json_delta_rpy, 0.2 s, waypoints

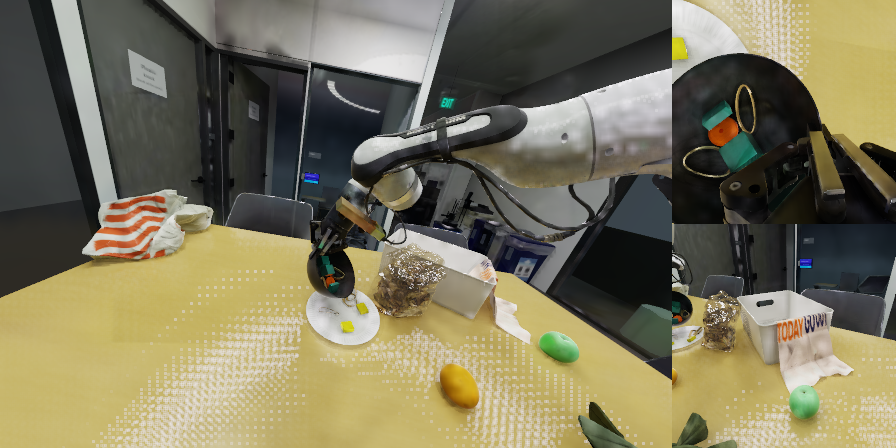R 556 496 180, -11 46 -88, -9 88 47, 6. Camera 87 515 444, 94 -13 -32, -8 -98 17

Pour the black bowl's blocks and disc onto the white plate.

{"arm": {"position": {"x": 11.4, "y": 22.9, "z": -6.1}, "rotation": {"roll": 2.7, "pitch": 0.8, "yaw": -0.3}, "grip": 0.00}}
